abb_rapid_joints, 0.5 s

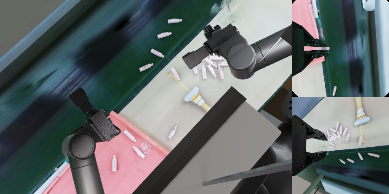R joints -49 -78 83 -137 32 80 67, 364 -421 154, 23 -36 -90, 94 -15 31, 49. L joints -32 15 -34 -87 97 65 76, 474 63 70, 34 -6 -94, -13 -99 1, 14. Camera 160 135 1331, 18 -19 -96, -73 -69 0
T_ROB_R: MoveAbsJ [-49.5,-77.7,83.0,-136.9,32.1,80.3,66.6], vmax, fine, tool0;
T_ROB_R: g_MoveTo 48.7;
T_ROB_L: MoveAbsJ [-31.9,15.5,-34.3,-87.5,97.1,64.9,76.1], vmax, fine, tool0;
T_ROB_L: g_MoveTo 13.5;

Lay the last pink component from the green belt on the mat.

T_ROB_R: g_MoveTo 50.3;
T_ROB_L: MoveAbsJ [-34.4,18.3,-45.4,-93.6,99.4,70.8,70.9], vmax, fine, tool0;
T_ROB_L: g_MoveTo 0.0;
